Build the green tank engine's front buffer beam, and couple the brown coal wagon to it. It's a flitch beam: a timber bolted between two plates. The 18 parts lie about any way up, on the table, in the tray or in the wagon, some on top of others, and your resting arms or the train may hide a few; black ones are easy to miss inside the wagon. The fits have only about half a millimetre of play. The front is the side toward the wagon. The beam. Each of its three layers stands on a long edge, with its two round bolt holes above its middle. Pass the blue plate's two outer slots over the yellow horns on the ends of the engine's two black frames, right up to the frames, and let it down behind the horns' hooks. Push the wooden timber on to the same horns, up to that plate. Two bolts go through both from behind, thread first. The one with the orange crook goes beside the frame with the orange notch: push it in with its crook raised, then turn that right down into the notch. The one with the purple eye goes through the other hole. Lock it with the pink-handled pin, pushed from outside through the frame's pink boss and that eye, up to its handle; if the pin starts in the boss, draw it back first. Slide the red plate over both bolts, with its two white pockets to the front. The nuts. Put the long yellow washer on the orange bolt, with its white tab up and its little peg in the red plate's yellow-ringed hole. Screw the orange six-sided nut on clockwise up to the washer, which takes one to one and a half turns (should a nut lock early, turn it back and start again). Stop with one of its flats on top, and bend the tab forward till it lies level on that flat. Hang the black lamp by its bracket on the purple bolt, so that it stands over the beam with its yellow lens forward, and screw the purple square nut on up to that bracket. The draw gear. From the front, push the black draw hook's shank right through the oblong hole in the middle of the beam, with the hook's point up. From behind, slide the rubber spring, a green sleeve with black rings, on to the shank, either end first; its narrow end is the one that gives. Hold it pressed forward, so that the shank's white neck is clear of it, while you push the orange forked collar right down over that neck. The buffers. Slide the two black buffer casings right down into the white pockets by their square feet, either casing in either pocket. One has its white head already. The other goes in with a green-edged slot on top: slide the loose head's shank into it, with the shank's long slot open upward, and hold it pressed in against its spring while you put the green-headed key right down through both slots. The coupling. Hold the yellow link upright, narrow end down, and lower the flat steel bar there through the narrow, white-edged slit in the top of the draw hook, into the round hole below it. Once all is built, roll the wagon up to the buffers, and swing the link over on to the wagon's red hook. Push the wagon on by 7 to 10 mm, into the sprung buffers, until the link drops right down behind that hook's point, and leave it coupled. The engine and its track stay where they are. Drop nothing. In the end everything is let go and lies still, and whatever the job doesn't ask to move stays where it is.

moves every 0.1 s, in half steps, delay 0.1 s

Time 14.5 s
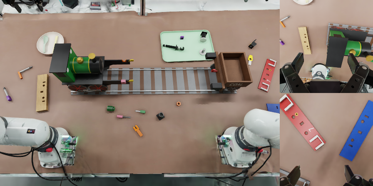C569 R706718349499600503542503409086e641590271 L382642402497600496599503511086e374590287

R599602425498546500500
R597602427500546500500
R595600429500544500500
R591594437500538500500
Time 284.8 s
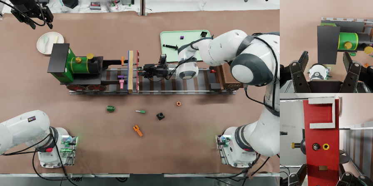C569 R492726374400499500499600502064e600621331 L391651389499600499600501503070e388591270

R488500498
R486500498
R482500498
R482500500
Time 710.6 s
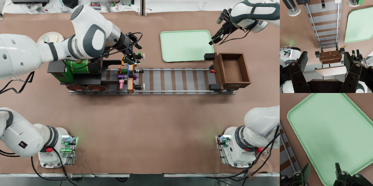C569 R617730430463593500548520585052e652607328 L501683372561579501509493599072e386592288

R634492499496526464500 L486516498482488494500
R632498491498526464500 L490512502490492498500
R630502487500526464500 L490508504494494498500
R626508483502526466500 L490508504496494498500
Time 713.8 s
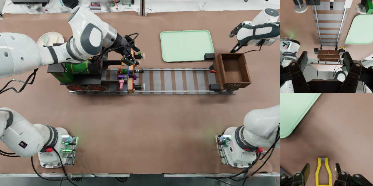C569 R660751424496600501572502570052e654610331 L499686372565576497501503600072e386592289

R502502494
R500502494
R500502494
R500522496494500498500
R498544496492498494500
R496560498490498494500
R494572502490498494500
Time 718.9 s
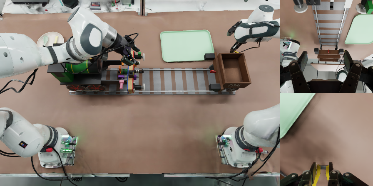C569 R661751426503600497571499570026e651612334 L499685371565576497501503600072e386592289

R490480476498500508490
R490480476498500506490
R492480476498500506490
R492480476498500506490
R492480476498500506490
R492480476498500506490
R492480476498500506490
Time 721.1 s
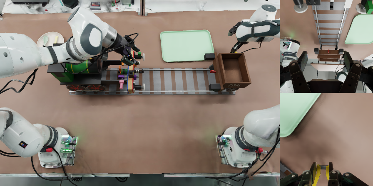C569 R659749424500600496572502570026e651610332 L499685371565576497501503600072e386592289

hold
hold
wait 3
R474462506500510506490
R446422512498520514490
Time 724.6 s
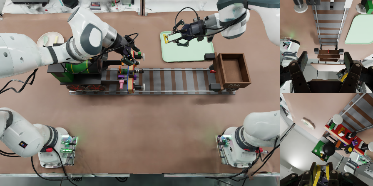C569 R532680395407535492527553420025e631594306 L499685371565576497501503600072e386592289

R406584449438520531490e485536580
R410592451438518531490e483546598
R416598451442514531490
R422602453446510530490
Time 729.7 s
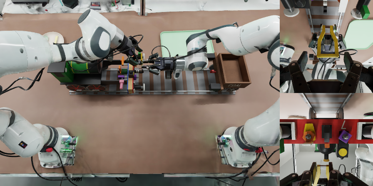C569 R501708376400500498502504400025e624613335 L502692376560580500498501600072e391594295

hold
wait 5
L502502504500498500484
L502504506500498500484
L502504504500500500460
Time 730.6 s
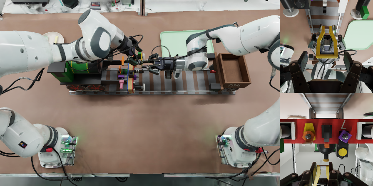C569 R501708376400500498502504400025e624613335 L502693376560580501497501600064e391594295

L500502504500500500460
L500500502500500498460
L500498502500500498460
L500498502500500498460
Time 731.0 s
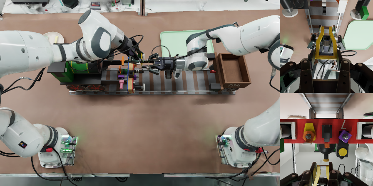C569 R501708376400500498502504400025e624613334 L502693376560580501497501600042e391594295

L500498502500500498460
hold
hold
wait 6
R500500498500500500525
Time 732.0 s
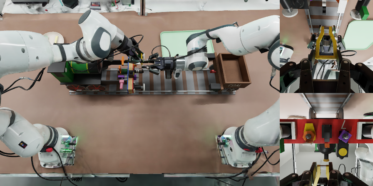C569 R501708376400500498502504400025e624613334 L503693376560580501497501600042e391594295

R500500498500500500525
R500500498500500500525
R500500498500500500519
R500500498500500500508
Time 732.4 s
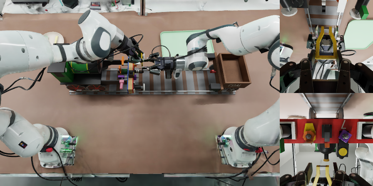C569 R501708376400500498502504400046e624613334 L503693377561580501496501600042e391594295

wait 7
R526498500502500498500
R552496500
R562486501502500486500
R566476505500502476500
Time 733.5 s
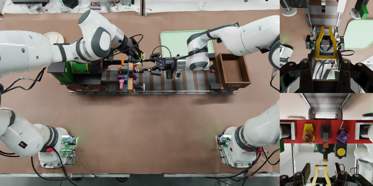C569 R502708375400500497503504400050e625612334 L503693377561580501497501600042e391594295

R556464503500502468500
R546458500500502462500
R536458494502502460500 L484518494500502504490
R530460492502502460500 L470534490500504506490
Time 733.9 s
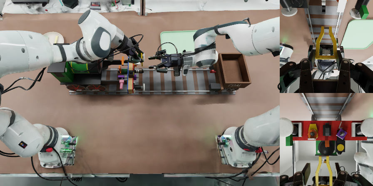C569 R510705377401511497503503400050e626604324 L503693377561580501497501600042e391594295

R526466492502502460500 L460550488500504508490
R524468494502502462500 L456560484502504508490
R522470496500504462500 L464560486502504506490
R520470498500504464500 L476558490
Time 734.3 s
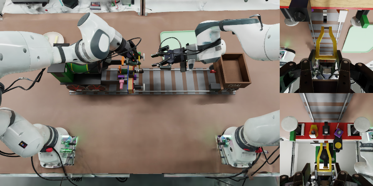C569 R514698376405532497504503400050e625596307 L499699375558581499500501600042e391594296

R514480500502504474500 L488540496
R508488500502502484500 L494526500
R504500500500502492500 L496514502
R502508504 L498506502
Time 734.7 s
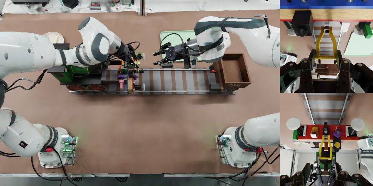C569 R516694375410543499503504400050e624593298 L497704374557582498502502600042e392594297

R500510506
R498508508
R498506508
R498506508
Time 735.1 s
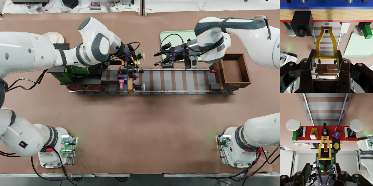C569 R516694374410544499503504400050e624593297 L497704375557582498501502600042e392594297

R498506508 L498504498
R498504508 L498504496
R496504510 L500502494
R496504510 L502500494
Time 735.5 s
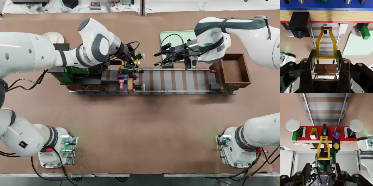C569 R516694374410544499503503400050e624593297 L496705375557582499500501600042e392594297

R496504510 L502500494
R496504510 L502500494
R496504510 L500500496
R496504508
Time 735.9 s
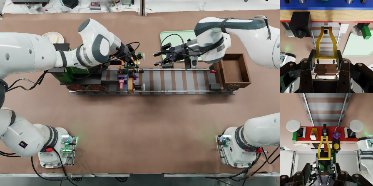C569 R517695375411545499503503400050e624593297 L496705375557582500500500600042e392594297

R494502508
R492500506
R492500506
R492500506
R492500506
R492500506
R492500506
R494500506
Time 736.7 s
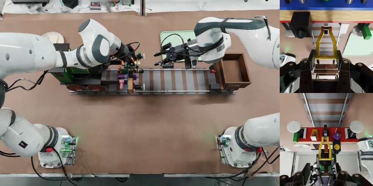C569 R517695375411546499503503400050e624593297 L496705375557582500500500600042e392594297

R494502506
R496504504
R498504504
R498504502
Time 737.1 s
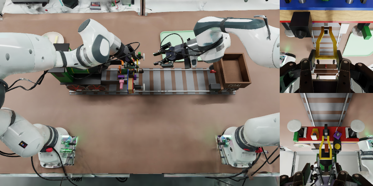C569 R516694375411545499503503400050e624593297 L496705375557582500500500600042e392594297

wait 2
L500504498498498502490
L500510498
L502514498496496504490
L502512498496496502490
L504510500
L504508502
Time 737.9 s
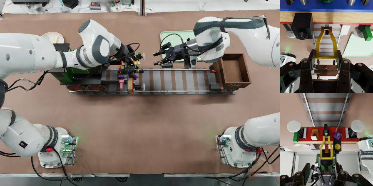C569 R516695375411545499503503400050e624593298 L496706374557582499500501600042e392594297

L504506502
L504506504
L504506504
L504506504
L504506504
L504506504
L504506504
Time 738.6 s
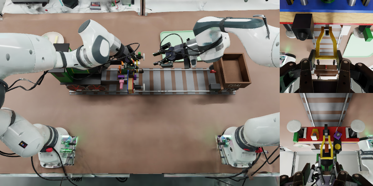C569 R516695376411545499503503400050e624593298 L496706374557582499499501600042e392594297

L504506504
L504506502
L504506502
L506504502
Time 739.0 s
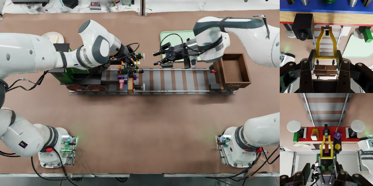C569 R516695376411545499503503400050e624593298 L496706374557582499498502600042e392594297

L506502502
L506502502
L506502504
L504502504
L504502504
L504502504
L506502504
L506502504
L506500502
L506500502
L506500502
L506500502
L506500504
L506502504500504500490
L506502504
L506500506
L506500506
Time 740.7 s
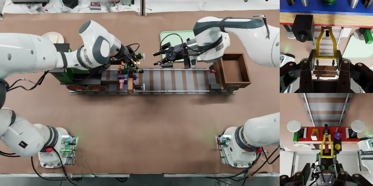C569 R516695376411545499503503400050e624593298 L496707374557582499498503600042e393595297

L506498506
L506498506
L506498506
L506498506
L506498506
L504500504
hold
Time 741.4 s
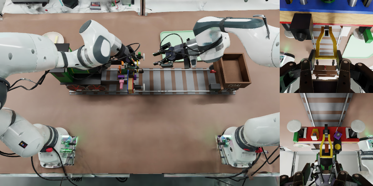C569 R516695376411545499503503400050e624593298 L497707374557582499498503600042e393595298

hold
hold
L496500498
L496498498
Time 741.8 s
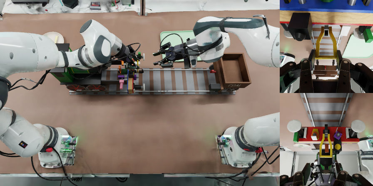C569 R516695376411545499503503400050e624593298 L497707375557582499499502600042e393595298

L496498500
L496498500
L496498500
L496498500
L496498502
L496498502
L496498502
L496498502
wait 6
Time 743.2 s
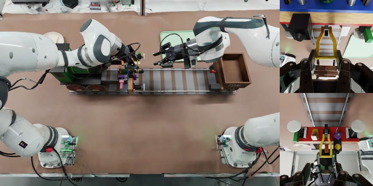C569 R516695376411545499503503400050e624593298 L497707375557582498500503600042e393595299

L498504498
L498510498
L498514498
L498520496
L498520496
L498518496
L500514498
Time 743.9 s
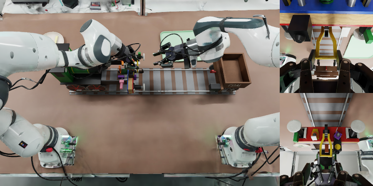C569 R516695376411545499503503400050e624593298 L497708375556583498500502600042e394595299

L500512498
L500510498
L500508498
L500508498
L500508500
L500508500
L500508500
L500508500
L500508500
L500506500
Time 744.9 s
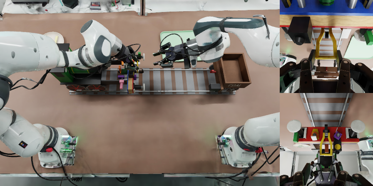C569 R516695376411545499503503400050e624593298 L497709375556583497501503600042e394595299

L500504500
hold
hold
hold
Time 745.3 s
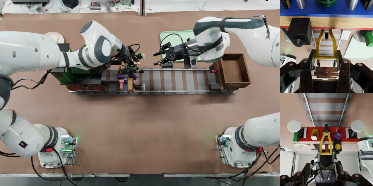C569 R516695376411545499503503400050e624593298 L497710375556583497500503600042e394596300

hold
hold
hold
hold
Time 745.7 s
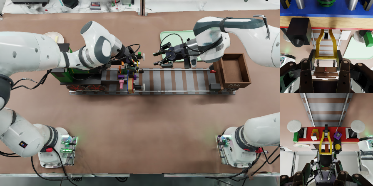C569 R516695376411545499503503400050e624593298 L497710375557582498500503600042e394596300

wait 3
L500504498
L500510498
L500510498
L500516498
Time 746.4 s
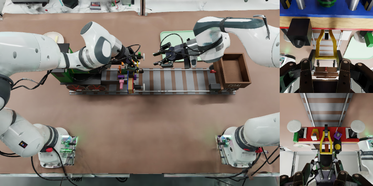C569 R516695376411545499503503400050e624593298 L497710375557582498500502600042e394596300

L500520498
L500520498
L502518500
L502514500
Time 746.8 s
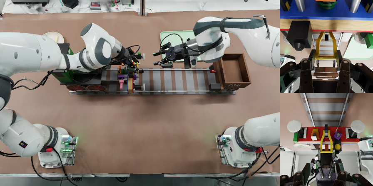C569 R516695376411545499503503400050e624593298 L496711374557582499499502600042e394596300

L502510500
L502510500
L502510500
L502510500
L502510500
L502510500
L502510500
R546504498514492490495 L502508500
R592508495526484478495 L502506500
R634512493536476468495 L502504502
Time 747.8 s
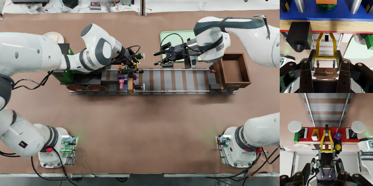C569 R518695376412547499504506400048e625593297 L496712374557582499499502600042e395596300

R658508489540472462500 L502502502
R666504488542470462500
R666502486542466460500
R664504485540464460500
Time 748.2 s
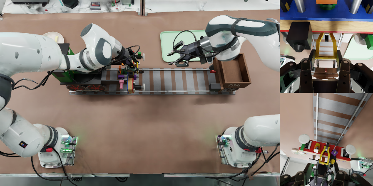C569 R539698376421561499519523404045e626591286 L496712374557582499499502600042e395596300

R662504487538462460500
R660504489536460462500
R660504491534458462500
R660502493532456462500
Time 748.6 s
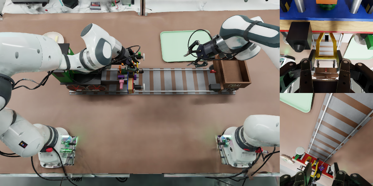C569 R560698375433574499538533414045e626591275 L496712374557582499499502600042e395596300

R660500495532456462500
R660500495530454462500e512504460
R660500495528452462500e512504466
R658498495524450462500
